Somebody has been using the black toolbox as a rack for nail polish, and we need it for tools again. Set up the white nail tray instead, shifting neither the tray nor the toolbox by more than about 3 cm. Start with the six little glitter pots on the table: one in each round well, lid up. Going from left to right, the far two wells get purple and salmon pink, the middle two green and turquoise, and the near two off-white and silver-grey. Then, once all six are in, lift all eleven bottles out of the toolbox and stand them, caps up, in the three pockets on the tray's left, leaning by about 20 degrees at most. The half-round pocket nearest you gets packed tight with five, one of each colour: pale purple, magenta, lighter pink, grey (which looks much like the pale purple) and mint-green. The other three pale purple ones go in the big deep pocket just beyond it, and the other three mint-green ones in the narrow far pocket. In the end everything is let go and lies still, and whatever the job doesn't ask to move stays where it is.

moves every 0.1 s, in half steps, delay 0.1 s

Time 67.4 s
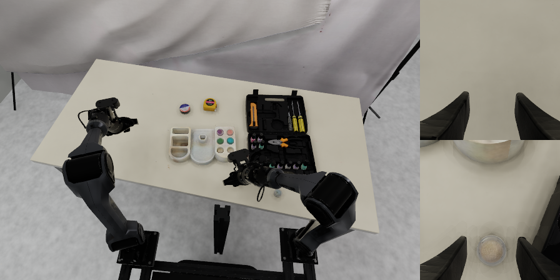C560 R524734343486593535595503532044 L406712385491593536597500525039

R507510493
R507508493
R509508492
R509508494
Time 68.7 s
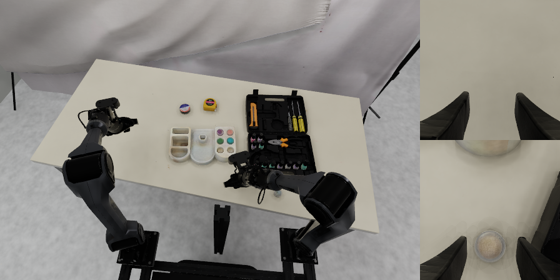C560 R525737342487593534595501532044 L406712385491593536597500525039

R496512499497498496500
R496510503
R494508503498500498500
R493508505
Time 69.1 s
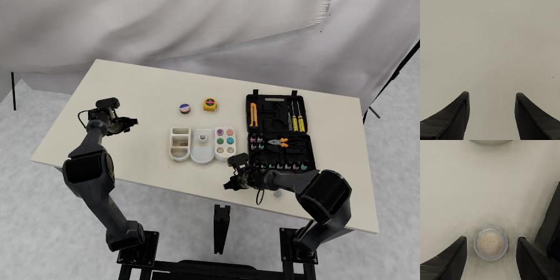C560 R526739341489594532594500533044 L406712385491593536597500525039

R493508507498500498500
R493504507
R492498510500500500491
R493496507500502502491
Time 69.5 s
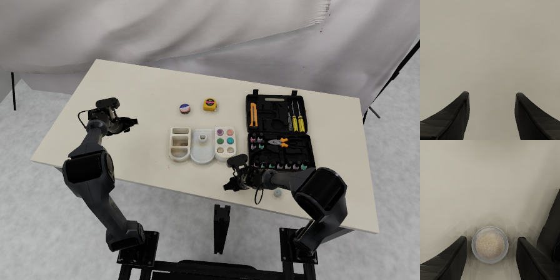C560 R526741341490595531594499534041 L406712385491593536597500525039

R493494507500502502495
R495494507
R495494507
R497496507
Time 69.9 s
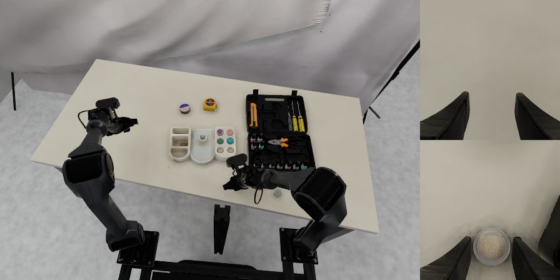C560 R525741341490595531594499534036 L406712385491593536597500525039

R501498504500502500486
R502500502500502500486
R502500502500500498492
R502500500500500498495
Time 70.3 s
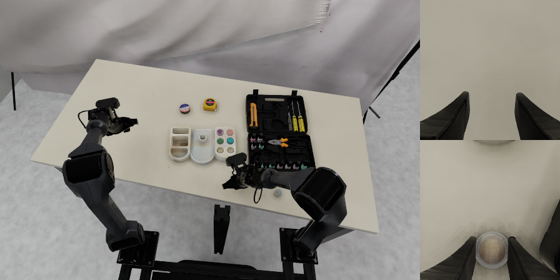C560 R525740342489594531594500533027 L406712385491593536597500525039

R502500500500500500495
R500500500500500500495
R500500500500500500505
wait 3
R498476502
R497450505498498498500
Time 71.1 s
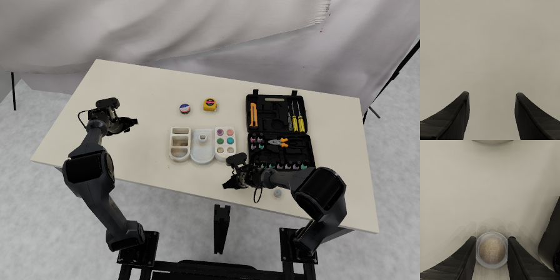C560 R525740342490595531594499533027 L406712385491593536597500525039

R488426521496494499500
R479414532491492498500
R472426546491490498500
R465438553489490498500
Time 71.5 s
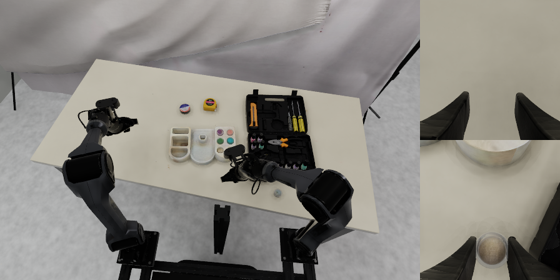C560 R522729347491596527593499535027 L406712385491593536597500525039

R464458559489490496500
R464476559489490494500
R463486562489490494500
R463490562489490494500
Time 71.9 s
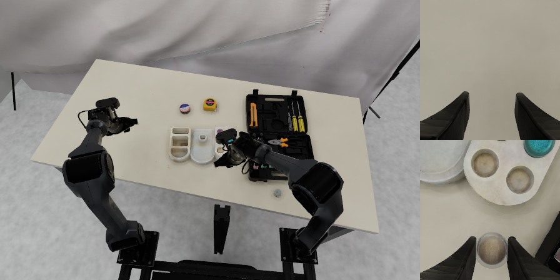C560 R515723357492597521591499541027 L406712385491593536597500525039

R475494541491492496500
R478496537493494497500
R480498534493494497500
R478498537495496497500
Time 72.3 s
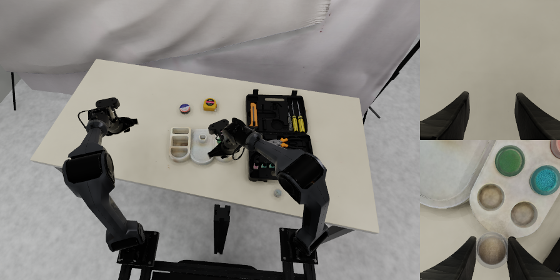C560 R511723365493598516590499544027 L406712385491593536597500525039

R483498528
R488504521498498498500
R491508516
R492510514498498500500
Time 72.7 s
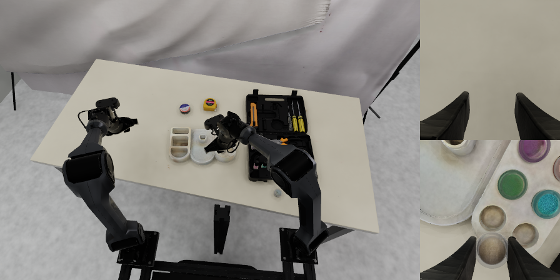C560 R508724369494599515589499545027 L406712385491593536597500525039

R492510514
R492508514498498500500
R492508514
R494508511
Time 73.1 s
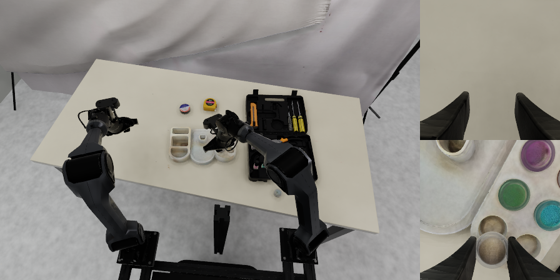C560 R507726371494599513589499546027 L406712385491593536597500525039

R495504507
R496500503
R498496502
R498496502
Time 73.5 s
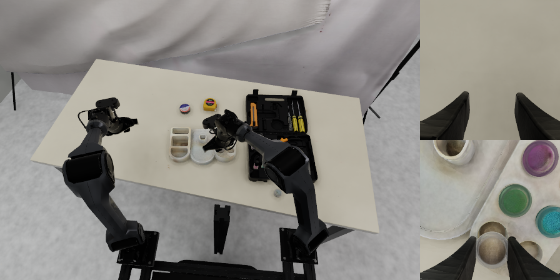C560 R507727372494599513589499546027 L406712385491593536597500525039

R498496502
R498496500
R498496500
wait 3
R498504502498498498500
R498510502
R500514502
R500518502497500496500
R499518504
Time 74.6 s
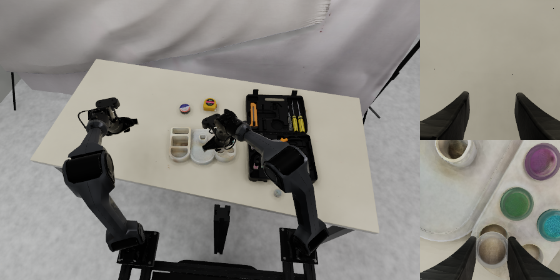C560 R506728372494599512588499547027 L406712385491593536597500525039

R499520504
R498520502498502498500
R498514502
R498508502
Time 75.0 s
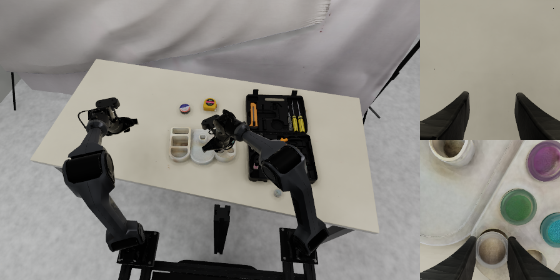C560 R506730373495599511588499547027 L406712385491593536597500525039

R500506502
R500504502
hold
hold
hold
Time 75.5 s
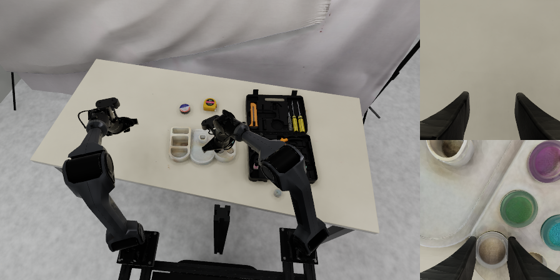C560 R506731373496599511588499547027 L406712385491593536597500525039

hold
hold
R498500500500500500514
R500500500500500500507
R500496500
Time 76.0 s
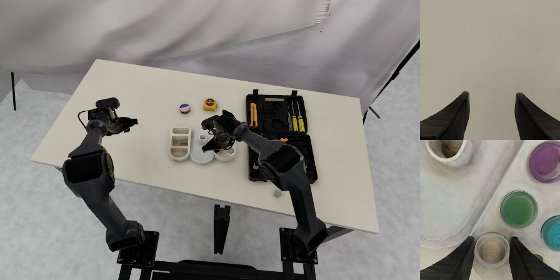C560 R506731373496599511589499546036 L406712385491593536597500525039

R500494500
R500486500502500502500
R500478500
R505462495504500501500
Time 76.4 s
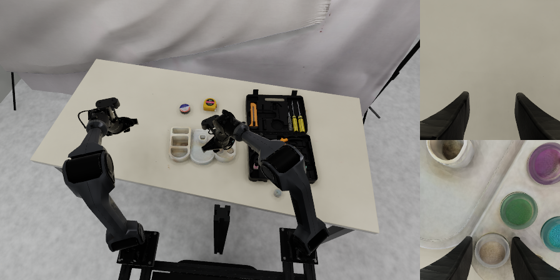C560 R506731373495599511589499546034 L406712385491593536597500525039

R511444492
R530444474504498501511
R551454458504496501511
R568474447506496499506
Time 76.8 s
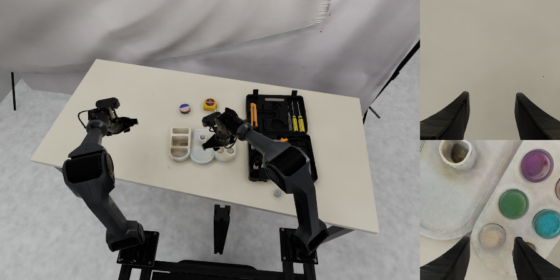C560 R509723371493599514589499546044 L406712385491593536597500525039

R570486449508496501500
R568496449511494502500
R570500451511494502500
R570502451513494502500
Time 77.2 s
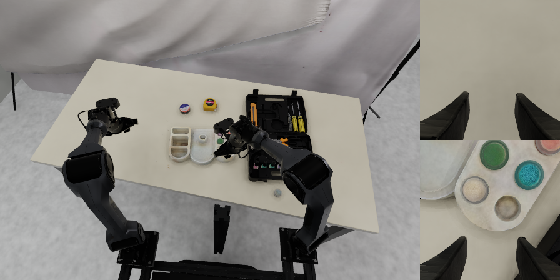C560 R520722362492598517588499547044 L406712385491593536597500525039

R568504451512494500500
R568506451514492499500
R568506451514492501500
R568506451513492502500
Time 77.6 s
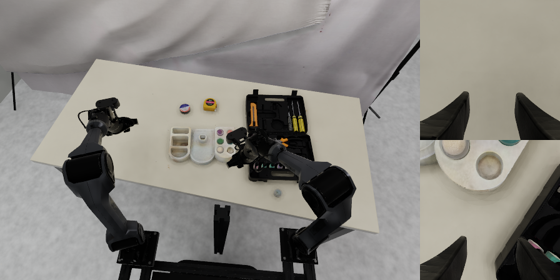C560 R530723353490597523588498548044 L406712385491593536597500525039

R568506451513492502500
R568508449513494502500
R566508447513494502500
R565510445511494502500
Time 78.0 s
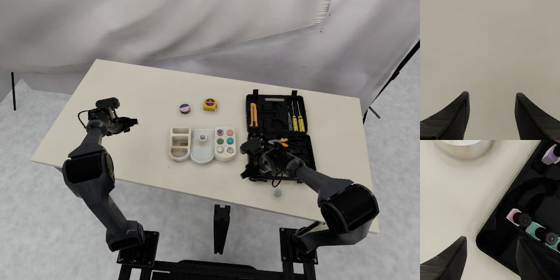C560 R542724345489595529586495551044 L406712385491593536597500525039

R564510448511494502500
R563514446511494502489
R562518448511494502489
R540514464507496503494
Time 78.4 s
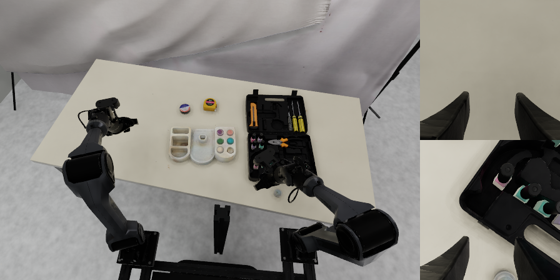C560 R553726337486593534585494552034 L406712385491593536597500525039

R535516467507496503500
R531518470507496503500
R533522468504496501500
R522516476
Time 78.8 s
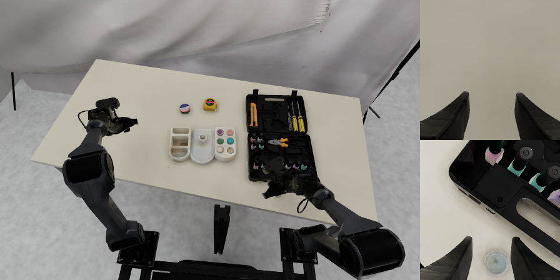C560 R558729332484592536585494553034 L406712385491593536597500525039

R515518483504496499511
R510520488504498499511
R510522488502498500506
R508522488
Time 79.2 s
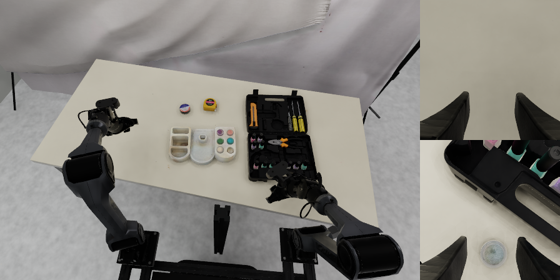C560 R560731331484591538584493553044 L406712385491593536597500525039

R508524488
R506526487500498500500
R507526484
R505522485
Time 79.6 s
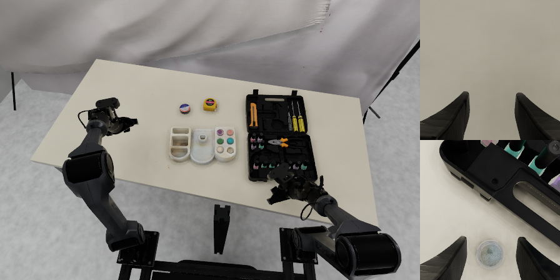C560 R561733331483590540584492554044 L406712385491593536597500525039

R504516487
R502510489
R502510489
R502510487
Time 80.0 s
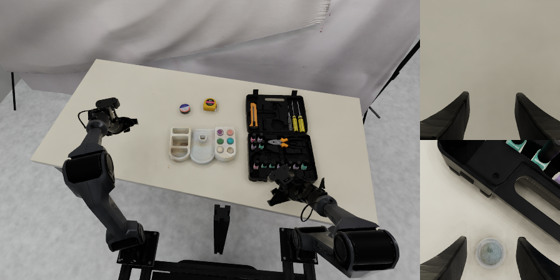C560 R561734331483590540584492554044 L406712385491593536597500525039

R500510488
R500508490
R501504494
hold
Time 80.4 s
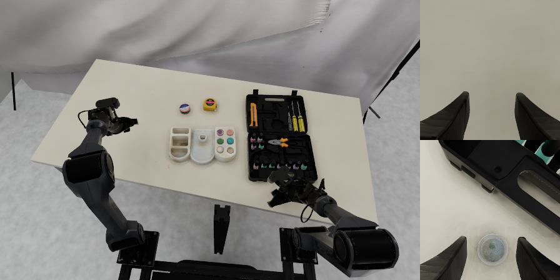C560 R562735329483591538584493554044 L406712385491593536597500525039

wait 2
R502508500494500501500
R504514499490502500500
R502510500492502501500
R501508504494502501500
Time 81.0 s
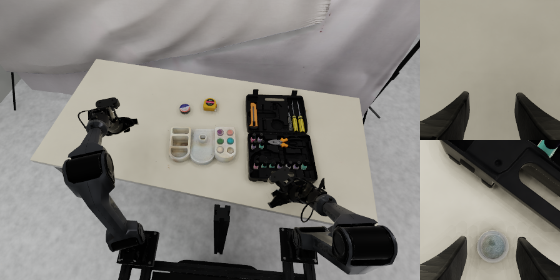C560 R562738328484593534584495554044 L406712385491593536597500525039

R502508510494502501500
R500506510494502501500
R500506512494502501500
R498506513494500501500
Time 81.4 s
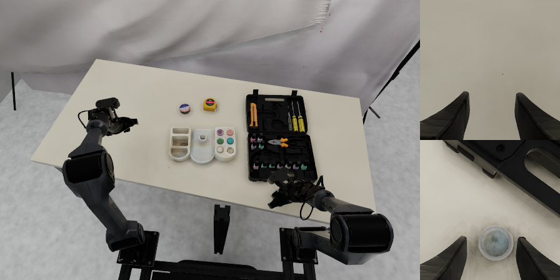C560 R563740327484594530585498553044 L406712385491593536597500525039

R498504513494500501500
R498500513498500500491
R498496511500500500491
R498496509500500500495
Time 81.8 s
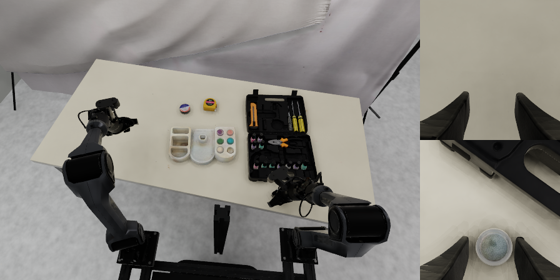C560 R563741328484595527585499553036 L406712385491593536597500525039

R498496509
R498496509
R497496507
R496498503502498500486
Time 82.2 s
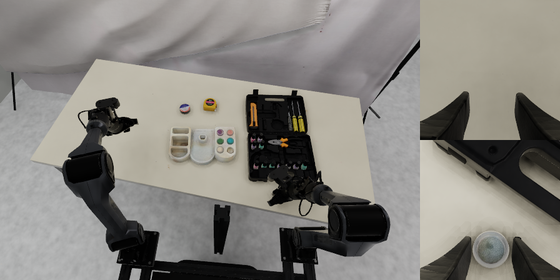C560 R563741329484595528585499552036 L406712385491593536597500525039

R498498500500498500486
R500500500500500500492
R500500500500500500495
hold
